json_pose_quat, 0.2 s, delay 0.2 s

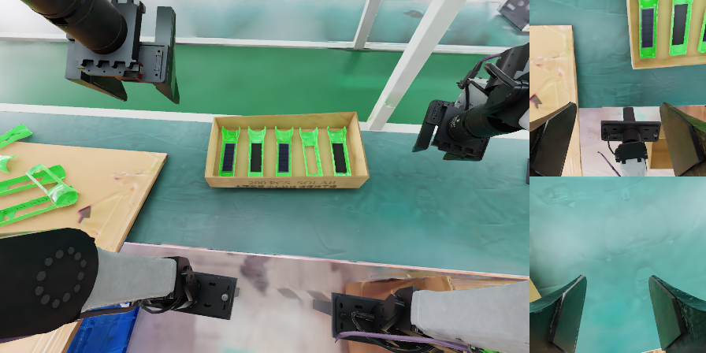R 367 -314 119, 49 -14 -86, -23 -97 2, 64. L 277 258 312, 44 1 -90, 3 -100 0, 87. Camera 23 28 549, 46 8 -88, 13 -99 -2
{"right": {"position": [0.367, -0.314, 0.119], "rotation": [0.042, 0.958, -0.110, 0.263], "gripper": 0.064}, "left": {"position": [0.277, 0.258, 0.312], "rotation": [0.004, -0.974, -0.012, -0.228], "gripper": 0.087}}

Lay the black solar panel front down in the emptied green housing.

{"right": {"position": [0.383, -0.391, 0.136], "rotation": [0.063, 0.934, -0.115, 0.331]}}
